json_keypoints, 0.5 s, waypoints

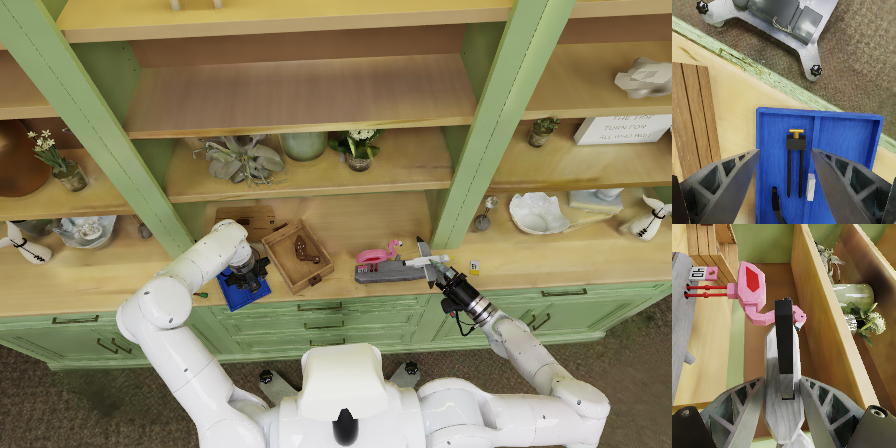R 455 -305 163, 77 62 12, -7 -11 99, 30. L 477 262 77, 5 -3 -100, -45 89 -5, 44. Camera -85 4 1265, 54 -2 -84, -7 -100 -2
{"right": {"points": [362.4, -380.2, 147.8, 456.7, -302.6, 137.7, 453.3, -308.2, 187.3]}, "left": {"points": [471.5, 265.2, 197.0, 462.8, 290.4, 75.7, 491.8, 233.5, 78.7]}}

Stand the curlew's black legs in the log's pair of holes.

{"right": {"points": [389.8, -386.9, 158.4, 485.4, -313.7, 156.5, 484.8, -315.1, 176.5]}, "left": {"points": [476.4, 274.1, 189.9, 466.1, 304.2, 69.8, 494.9, 247.1, 70.1]}}
